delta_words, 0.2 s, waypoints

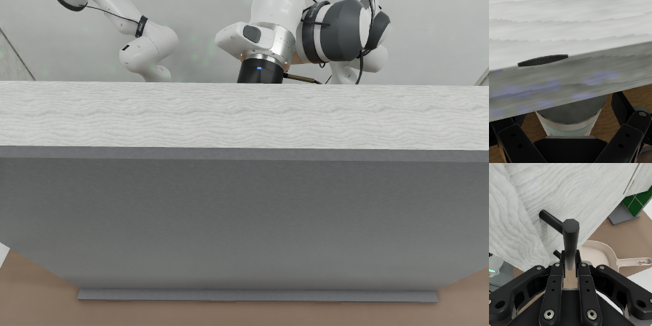R -660 523 685, 71 65 -26, -34 0 -94, 16. L -3 378 291, -23 51 -83, -97 -1 26, 88. Camera 879, 1 80 60, 100 -1 0

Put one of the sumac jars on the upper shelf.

R right 3 up 2 near 5 tipright 1 close 15 L right 13 up 14 away 36 tipright 1
